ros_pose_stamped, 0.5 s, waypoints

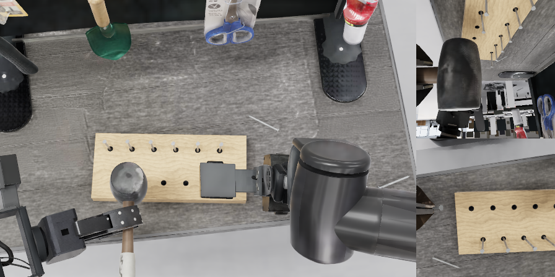R 394 -114 82, 22 10 -97, 97 -14 21, 2. L 352 101 144, 22 -91 -36, 0 -37 93, 21. Camera 162 7 1112, 29 -3 -96, -11 -99 0
right_pose: {position: {x: 0.3944, y: -0.1137, z: 0.0822}, orientation: {x: 0.746, y: 0.654, z: 0.118, w: 0.037}}
right_gripper: {position: 0.0021}
left_pose: {position: {x: 0.3524, y: 0.1014, z: 0.1436}, orientation: {x: 0.822, y: 0.064, z: 0.092, w: 0.559}}
left_gripper: {position: 0.0214}

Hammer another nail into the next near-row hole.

right_pose: {position: {x: 0.3982, y: -0.0010, z: 0.0851}, orientation: {x: 0.798, y: 0.469, z: 0.356, w: -0.127}}
right_gripper: {position: 0.0000}
left_pose: {position: {x: 0.3521, y: 0.1016, z: 0.1443}, orientation: {x: 0.821, y: 0.063, z: 0.093, w: 0.559}}
left_gripper: {position: 0.0000}
